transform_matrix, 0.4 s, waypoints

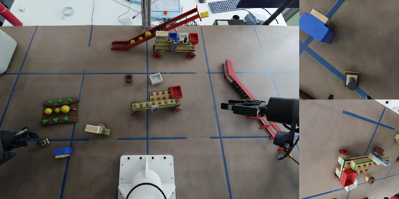R 308 -300 258, 35 63 -69, -32 77 55, 72. L 203 533 91, 0 0 -100, -58 82 0, 52. Camera 184 -5 699, 32 -2 -95, -3 -100 1
right matrix: -0.880 -0.319 0.350 0.308 -0.029 0.774 0.632 -0.300 -0.473 0.546 -0.691 0.258; gripper: 0.072
left matrix: -0.815 -0.579 -0.005 0.203 -0.579 0.815 0.000 0.533 0.004 0.003 -1.000 0.091; gripper: 0.052

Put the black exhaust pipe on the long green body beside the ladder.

right matrix: -0.880 -0.320 0.350 0.308 -0.029 0.774 0.633 -0.299 -0.474 0.547 -0.691 0.258; gripper: 0.071
left matrix: -0.821 -0.572 -0.005 0.203 -0.572 0.821 0.001 0.537 0.003 0.003 -1.000 0.078
